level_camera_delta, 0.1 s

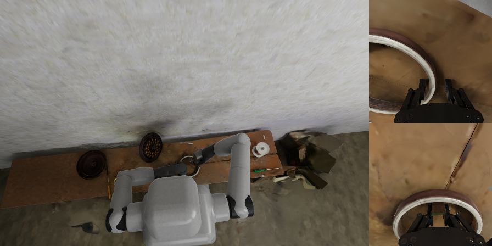R 60 1374 251, -8 100 -4, 45 0 -89, 17. L -58 1374 197, -6 99 11, -88 0 -47, 33. Camera 1393, -1 92 39, 100 1 0

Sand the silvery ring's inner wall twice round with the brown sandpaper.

R497499501500498501483 L494500513501520500501
